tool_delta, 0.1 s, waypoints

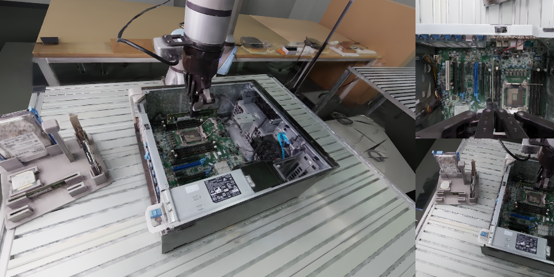R 17 288 349, 0 100 0, -41 0 91, 2. Camera 500, 13 73 67, 98 -18 0

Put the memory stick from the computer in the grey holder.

R522497491499499503498
